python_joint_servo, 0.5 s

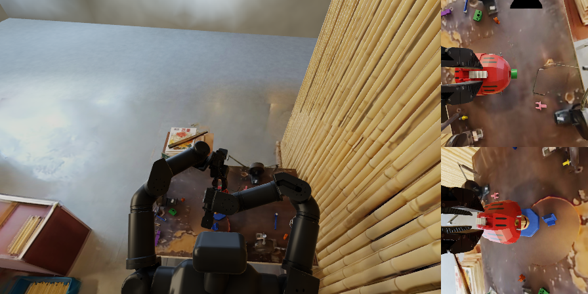R joints -112 -20 111 -123 16 30 84, 437 18 257, 53 -12 -84, 22 98 0, 36. L joints 64 170 57 -62 -168 58 65, 490 7 253, -2 0 -100, -22 -97 1, 24. Camera -99 -3 1261, 66 1 -75, 5 -100 2
right.servo_j([-1.950, -0.347, 1.931, -2.146, 0.287, 0.526, 1.474])
right.gripper.move(0.036)
left.servo_j([1.109, 2.963, 0.992, -1.085, -2.930, 1.006, 1.136])
left.gripper.move(0.024)

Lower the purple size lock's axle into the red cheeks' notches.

right.servo_j([-1.979, -0.349, 1.891, -2.181, 0.263, 0.542, 1.507])
left.servo_j([1.071, 2.969, 0.996, -1.060, -2.874, 1.031, 1.181])
